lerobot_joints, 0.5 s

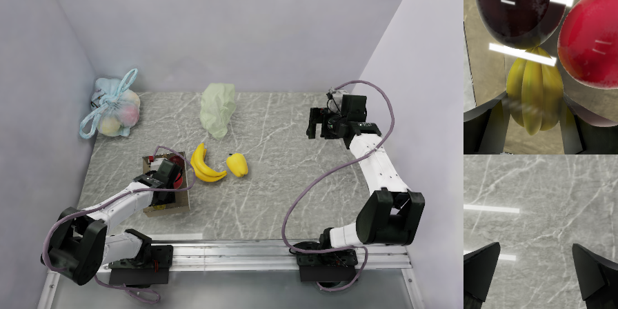R joints -3 82 68 -30 -9 -4, 383 -307 201, 72 10 -68, 9 -99 -5, 87. L joints -26 68 29 -33 -25 -32, 197 273 33, 43 27 -86, 22 -96 -18, 53. Camera -176 36 950, 52 -3 -85, -2 -100 2
{"right_j1.pos": -3.5, "right_j2.pos": 81.5, "right_j3.pos": 67.5, "right_j4.pos": -29.8, "right_j5.pos": -8.6, "right_j6.pos": -4.0, "right_grip.pos": 100, "left_j1.pos": -25.8, "left_j2.pos": 67.9, "left_j3.pos": 28.7, "left_j4.pos": -32.9, "left_j5.pos": -25.2, "left_j6.pos": -31.9, "left_grip.pos": 62}

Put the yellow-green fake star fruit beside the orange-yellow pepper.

{"right_j1.pos": -5.3, "right_j2.pos": 77.7, "right_j3.pos": 64.4, "right_j4.pos": -32.7, "right_j5.pos": -14.4, "right_j6.pos": -10.6, "right_grip.pos": 100, "left_j1.pos": -31.1, "left_j2.pos": 67.2, "left_j3.pos": 47.9, "left_j4.pos": -54.7, "left_j5.pos": -26.6, "left_j6.pos": -36.8, "left_grip.pos": 14}
